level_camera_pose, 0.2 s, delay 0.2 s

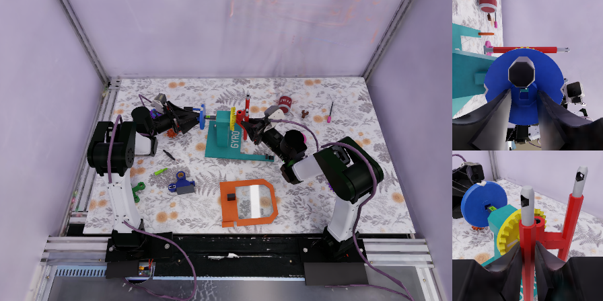R 57 784 582, -68 -15 72, 73 0 69, 14. L -119 818 628, 85 1 53, 1 -100 1, 27. Camera 965, -1 86 51, 100 1 0
R514696396432485572573500569014 L470704407585501553501400501027

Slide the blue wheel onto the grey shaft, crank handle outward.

R514696396432485572573500569000 L472705407585501553501400501000
